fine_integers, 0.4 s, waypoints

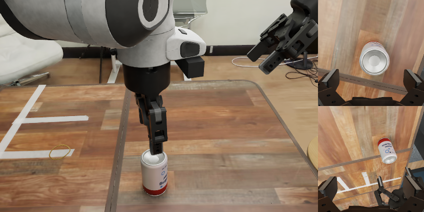R 425 -171 246, -9 65 -75, -98 9 19, 85. L 347 35 142, 0 0 -100, -97 -24 1, 84. Camera -35 18 465, 83 0 -56, -1 -100 -2
42469,-17064,24647,-17027,20042,8359,8494,34748,3478,14250,24677,-19341,-2,8449

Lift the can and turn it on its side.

42721,-15953,25909,-17029,19300,8807,8500,34595,3250,14234,24794,-19297,-48,8500
